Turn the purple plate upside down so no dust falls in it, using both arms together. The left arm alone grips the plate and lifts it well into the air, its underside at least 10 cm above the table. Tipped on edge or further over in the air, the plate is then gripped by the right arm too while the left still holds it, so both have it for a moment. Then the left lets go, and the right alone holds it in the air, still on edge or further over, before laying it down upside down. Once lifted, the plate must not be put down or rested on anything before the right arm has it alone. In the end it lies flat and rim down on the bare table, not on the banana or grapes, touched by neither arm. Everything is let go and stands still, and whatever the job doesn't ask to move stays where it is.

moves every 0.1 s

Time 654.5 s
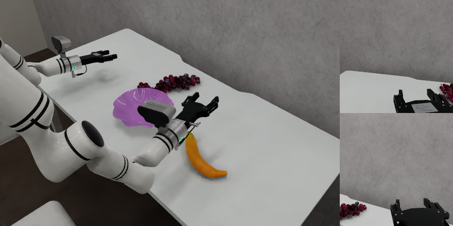C542 R531635420560495580577477441063e462594335 L443658520579513559561481423064e367601448

R495495497499498499500 L500494492495499500500
R489490493498496499500 L500488483490498501500
R486486486497494499494 L495483470484496501494e440517435
R485484483497493499494 L492478463480495501494e440508445
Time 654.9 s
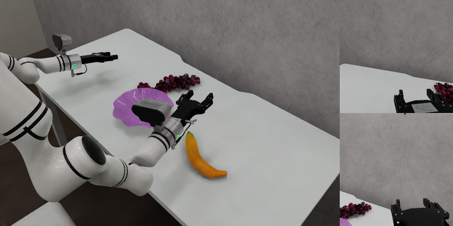C542 R526631418554496584581474447060e465591322 L445656515580521557560473425061e354606435

R491489487498495499500 L492479470484495501500e455502462
R490490487497495498500 L490481468484494501500e458496476
R484487487496493498500 L490487468485495502500
R489490489497495499500 L491496481488497501500
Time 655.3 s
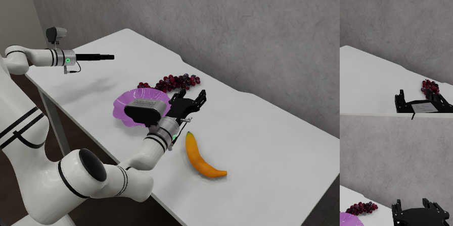C542 R521626415547497588584471454058e467586311 L444651502576534555564458436059e340605426

R490491487497496498494 L493496481489498501494
R483489487497494498494 L494498471485497502494
R488491489498495499500 L497496477489498501500
R488492488497495499500 L496498478489498501500e485492517
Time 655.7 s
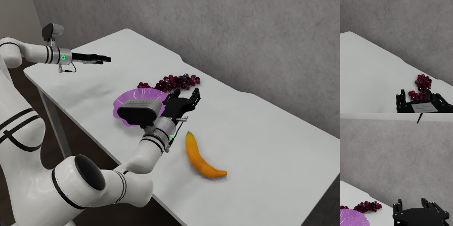C542 R515621410540500592587468462053e469580303 L442650491574545550567447448053e333603427

R482490486496493498500 L495501470485497501500e484490522
R487492488497495498500 L497496480493500502500
R488492488497496498493 L497498480490499501494
R481490487497494498493 L498502469484498501494
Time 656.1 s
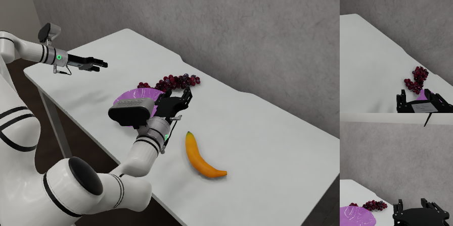C542 R508618406533502595589465470049e470574297 L440650481572555543569440460050e329601433

R487493489497495499495 L500500475489499501500
R488493488497495499500 L500501476489499501500e499496515
R481492486497493498500 L500505469485498501500e500495519
R486494488498495498500 L501502478490500501500
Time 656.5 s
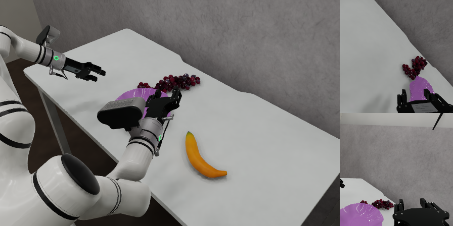C542 R502615401525505597590462479046e471567292 L440652469570563533571435474048e329599438

R487494488498495498493 L501504478489499500493
R481493486497493499493 L501508470485497500493
R486495488497495499500 L502506476489498501500e505495521
R488495489497496498500 L505506481491500501500e510489538
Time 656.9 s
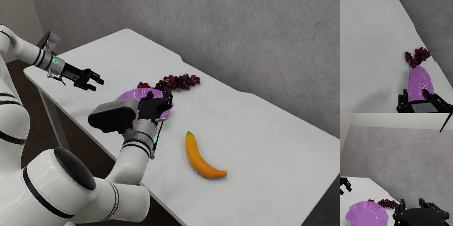C542 R496612397518508598591460487040e472560289 L441655459569569523572431490041e331598443

R484496489498495498500 L506508483491500501500
R485497488498495499500 L505510483491500501500
R492498492498497500500 L503505492495500501500e512487529
R497499497 L505505496496501500494e516484531
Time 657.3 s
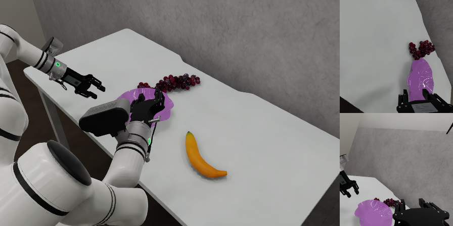C542 R491611394512510599591458493040e472556287 L442658452568572515573431500040e336593457

L507507497496500500494
L507507500497501501500
L507506498496500500500e521484525
L507503502499501500500
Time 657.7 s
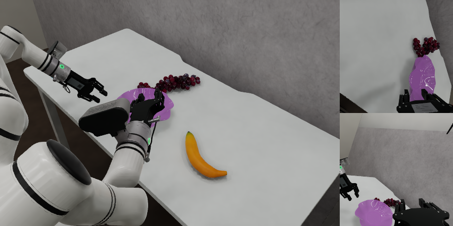C542 R491611394512510599591458493040e472556287 L444661451567573511573432505036e344587466

L506504500498501500500
L505505497497500500500
L505504499498500500500
L503503498e514490511
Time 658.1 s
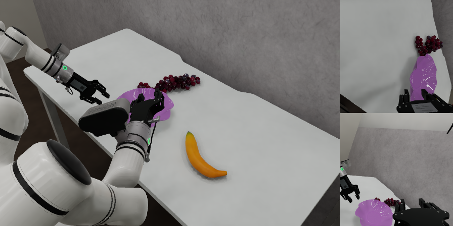C542 R491611394512511599591458493040e472556287 L445663450567574508573433509036e348585469

L503501500e510491509
L503498503
L501499501
hold
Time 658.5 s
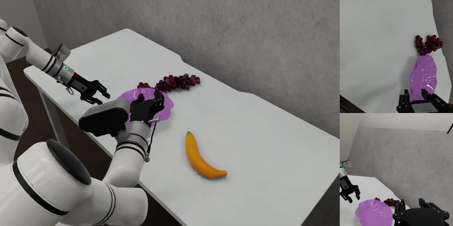C542 R491611394512511599591458493040e472556287 L446663450567574508573432508036e350584471

hold
L506504497
L512508494
L516512492
L516513493499501500500e521504498
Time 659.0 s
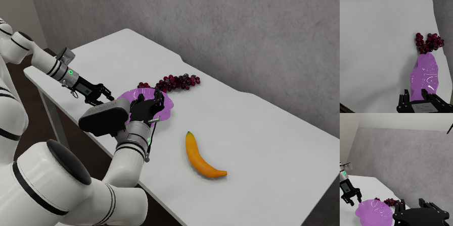C542 R491611394512511599591458493040e472556287 L450667449567574508573433509036e354586469

L511509495e517499501
L511507499
L510508500
L508509499
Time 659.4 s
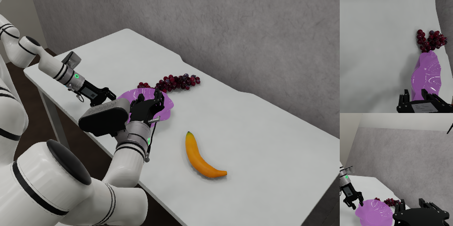C542 R491611394512511599591458493040e472556287 L454670448567574507573433508036e359586469

L507506499
L506505499500500500486
L506505499500500500486
L506506499500500500491e510499500
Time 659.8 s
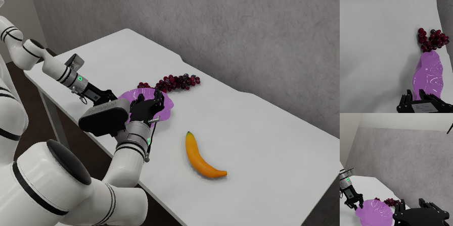C542 R491611394512511599591458493040e472556287 L456672449567574508574433507024e361587468

L506505499e510498500
L506503499
L503501499499500499477
L501501499499500500477
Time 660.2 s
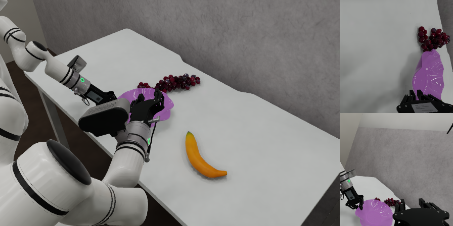C542 R491611394512511599591458493040e472556287 L458674448567574507573432508012e363587468

L500501500500500500488
hold
hold
hold
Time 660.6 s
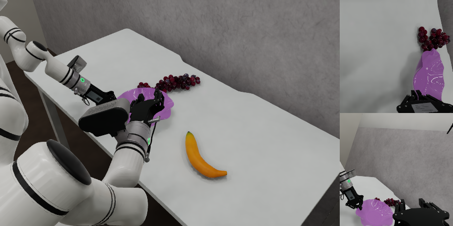C542 R491611394512511599591458493040e472556287 L458674448567574507573432508005e363587468

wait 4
L500489500502501500496
L500477500504503499496
L502470500509508497496
L502470501513511496496
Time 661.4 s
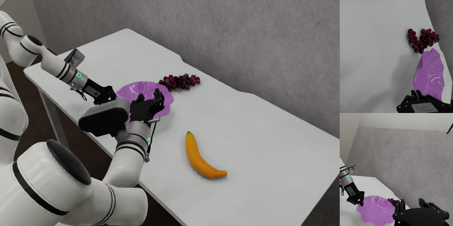C542 R491611394512511599591458493040e472556287 L457666448569571509572431496005e363584470

L502471501515511495496
L503472501515511494496e490498502
L503474500515511495496e488501501
L501475500514510495496
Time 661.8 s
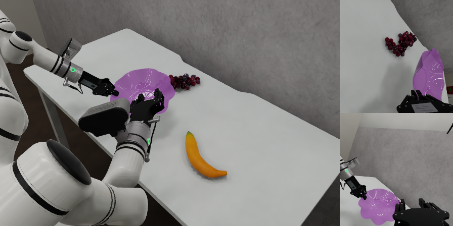C542 R491611394512511599591458493040e472556287 L458656448575565512565429472005e360583472

L502475500514511494496
L502476501515511494496
L502476501515510494496e484502499
L503476500515510494496e481504497
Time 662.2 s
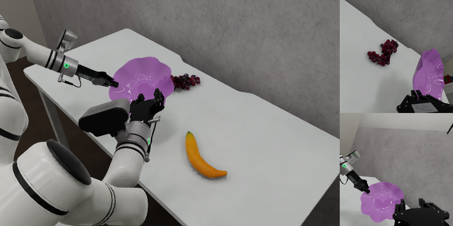C542 R491611394512511599591458493040e472556287 L460645448583554512551434444005e356582472

L502478499513509495496
L502479499514509494496
L503478500515510494496e483501497
L503480500514510494496e481502496
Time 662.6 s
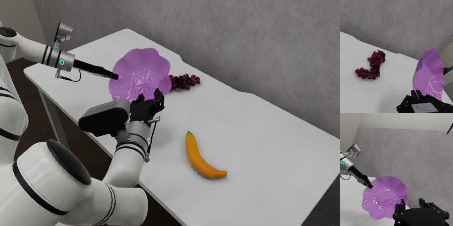C542 R491611394512511599591458493040e472556287 L461636448589544510537444425005e350582472

L502481500513508494496
L502483499514508494496
L503482499514508494496
L503483500515509494496e485502495
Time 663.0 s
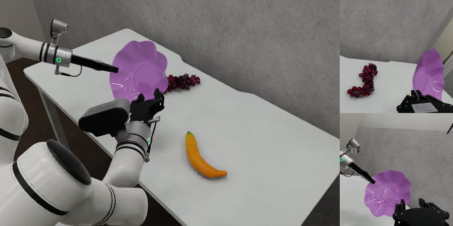C542 R491611394512511599591458493040e472556287 L463628447594534507522458412005e346582472

L503484501515508494496e484504493
L502488500514507494496
L503488499514507494496
L504486500515506494496
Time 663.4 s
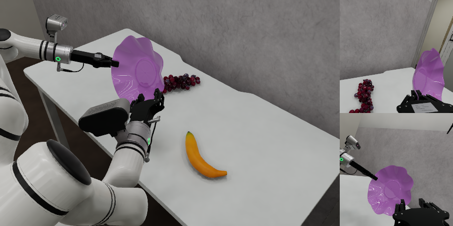C542 R491611394512511599591458493040e472556287 L464623446597526503510474404005e342583470

L504487500515506494496
L504488500515507494496
L504490501515506495496e495502497
L504490501516505495496e497502497
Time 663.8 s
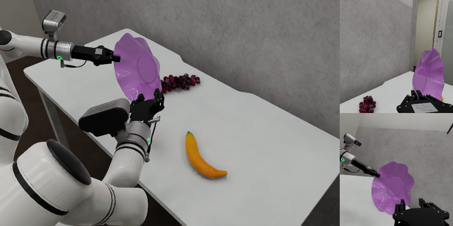C542 R491611394512511599591458493040e472556287 L466618446599516499499498400005e342583470

L504491499515505494496
L505492498515506494496
L506492499515506495496
L506493500515505495496
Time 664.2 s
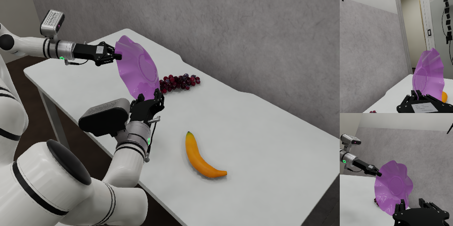C542 R491611394512511599591458493040e472556287 L468615445599509494492519402005e343582471

L505494500516505495496
L505495499516505495496
L505496500516505495496e506500501
L504497500516505495496e505500501
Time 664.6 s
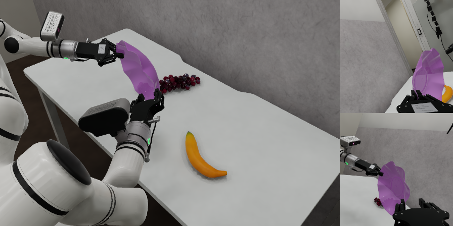C542 R491611394512511599591458493040e472556287 L469614445599505488487541410005e346581472

L502499500509502497496
hold
L501497500
L500498501
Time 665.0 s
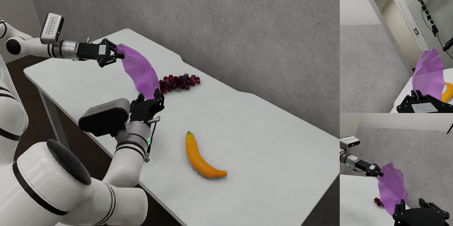C542 R491611394512511599591458493040e472556287 L470614445599504487487546412005e347581472

L500498501
hold
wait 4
R501501507
R502501515501501500500
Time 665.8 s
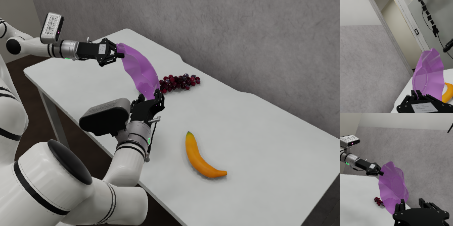C542 R491612395513511599591458493040e472557287 L470614445599504487487546412005e347581472

R503500522
R502501523502500502500
R501500516
R501500513
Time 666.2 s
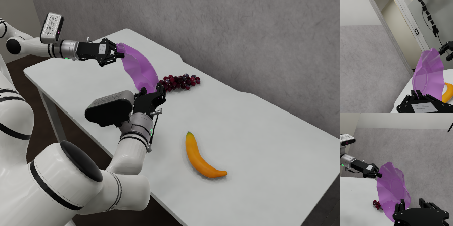C542 R492612402513509599591460492040e474560291 L470614445599503487487546412005e347581472

R502501513
R502500513
R502500510
R502500508500501500483
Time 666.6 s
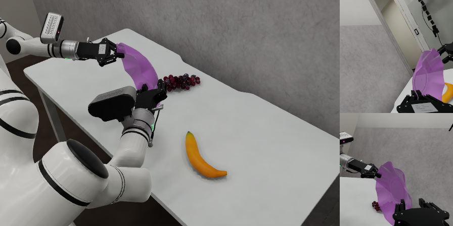C542 R492613406513509599591460492040e475562292 L470614445599503487487546412005e347581472

R501500508500501500483
R500500509500500500489
R501500509
R501499507
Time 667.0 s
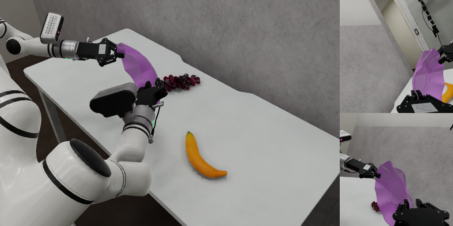C542 R493613409513510599591460492023e475563294 L470614445599503487487546412005e347581472

R501500503501500500477
R501500501501500500477
R500499501500500500488
hold
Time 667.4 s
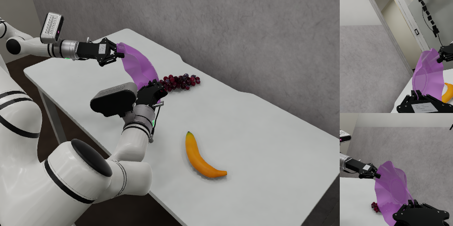C542 R493613409513509599591460491005e475564294 L470613445599503487487545412005e347581472

hold
hold
hold
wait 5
L500500500500501500519
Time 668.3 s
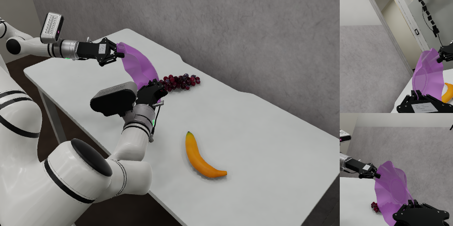C542 R493613409513510599591460492005e475564294 L470613445599503487487545412006e347581472

L500500500500501500519
L501499500500500500516
hold
hold
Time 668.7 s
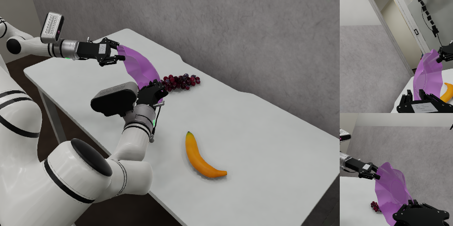C542 R493613409514510599591460491004e475564294 L470613445599504487487545412023e347581472

hold
hold
L489500501500500500516
L478499503500500500516
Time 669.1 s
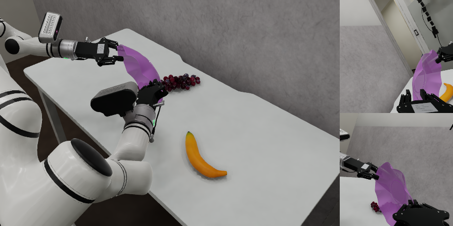C542 R493613409514510599591460491004e475564294 L467613445599503487487545412033e345580473

L468500506501500500520
L464499507501500500512
L474500505500499500507e476494496
R496501504499500495497 L474500506500499500512e475494494
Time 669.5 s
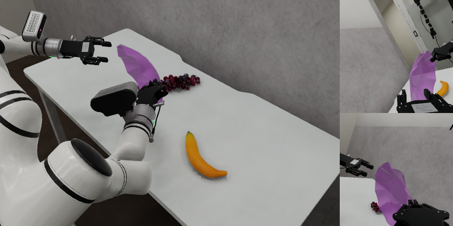C542 R493613410514510599590458492004e475564294 L456612447599503487487545412050e336576473

R492501508498500491497 L467501505500500501511
R493501506498500494497 L474501505501500501507
R491503508497501491497 L478500505501499500505
R489505512496501485497 L476499503e480493493
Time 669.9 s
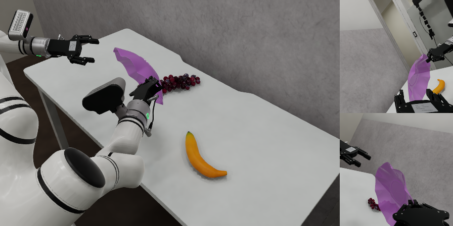C542 R491613413515511598584446493004e473566293 L447612448599503487487545412060e330573472

R483508515496500485497 L478501503e480494492
R484510515496501485497 L484500504
R485512514496501485497 L492500502
R485514513496501485497 L497500501
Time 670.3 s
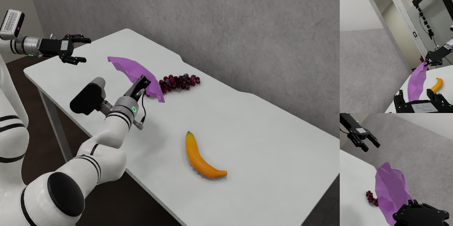C542 R484617419519513597566425498004e464577293 L440612449599503487487545412062e324571470

R487516512496501484497
R488518512496501485497 Le494502495
R491520510495501485497 Le493502494
R492521508495501484497
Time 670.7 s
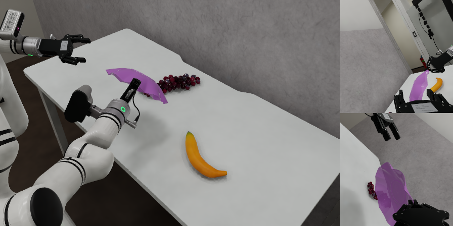C542 R480624423523514596545411503004e455586297 L440613449599503487487545412062e323571469

R493522506496501484497
R494523505496501484497
R496522505496501483497
R497523504495501483497
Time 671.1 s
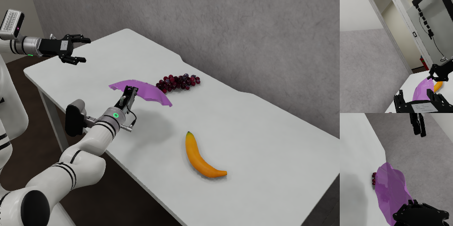C542 R478631425526514595524403508004e448592301 L440612449599503487487545412062e323571469

R498523502495501484497
R499523501496501484497
R500523500498500490497
R500522501 Le496502496
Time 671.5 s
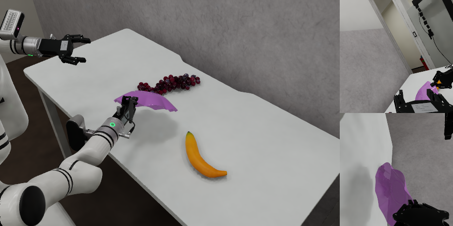C542 R478642425530514594504401513004e444596306 L440612449599503487487545412062e323571468

R499518498499500500497 Le496502496
R497515495498500501497
R495519488495500502514
R494525482493500502505
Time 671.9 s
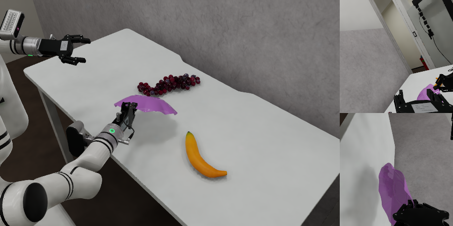C542 R476647423530517594506401516009e444597307 L440613449599503487487545412062e322572468

R494528478492500502500
R495528479492500502500
R495530480491500502505
R495533480491500502505
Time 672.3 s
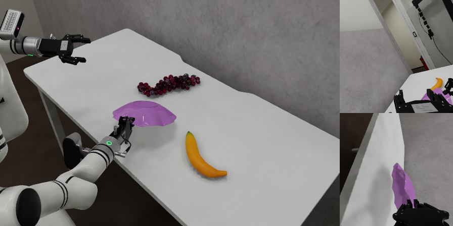C542 R474657416529527592508404525011e442596304 L440612449599503487487545412062e322572468

R496532482492500502506
R497530484492500502500
R498518491495500501500
R498516494496500501500
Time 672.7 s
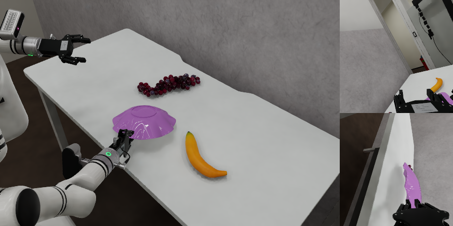C542 R473666411528534590510406533016e442596304 L440612449599503487487545412062e322572468

R498518494495500502500
R498518494495500502500
R498514495496500501500
R498513496496500501500
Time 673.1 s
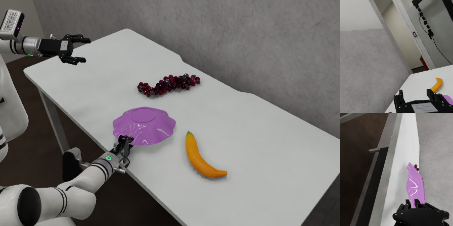C542 R472672409527540587512408538016e442596305 L440612449599503487487545412062e322572468

R499511497496500501500
R500510497496500501500
R500506498
R500506499497500501505
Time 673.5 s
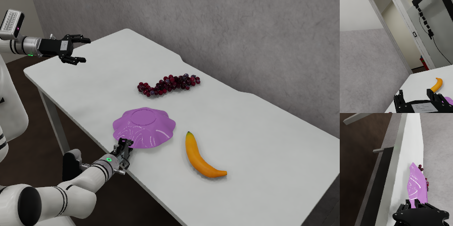C542 R472675409527544586513410542016e442596305 L440612449599503487487545412062e322572468

R500507498496500501505
R500507498497500501500
R500505498
R500504498
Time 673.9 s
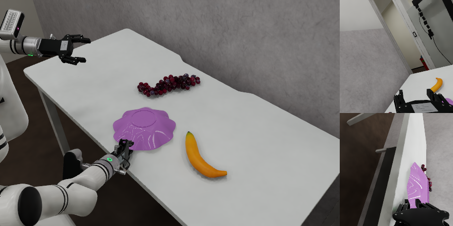C542 R472677408526547584514412544020e442596305 L440612449599503487487545412062e322572468

R500502499
R500502499
R500502499
R500502499
R500502499
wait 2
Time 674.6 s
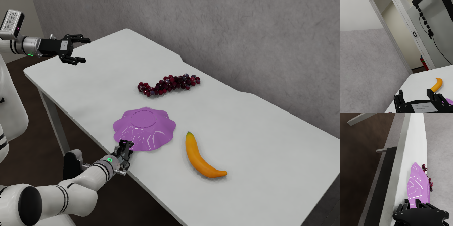C542 R472677408526547584514412545020e442596306 L440612449599503487487545412062e322572468

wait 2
R499500497
R498501493
R497501489
R497501486
R496496482499500499510
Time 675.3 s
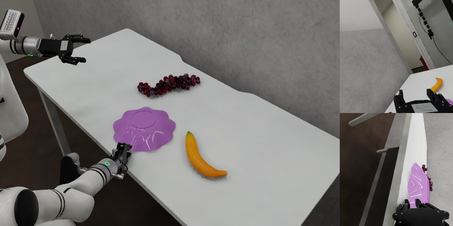C542 R470677404526547584514412545022e441595302 L440612449599503487487545412062e322572468

R495492479499500499510
R493480475499500500523
R492470471499500500517
R494462472499500500528
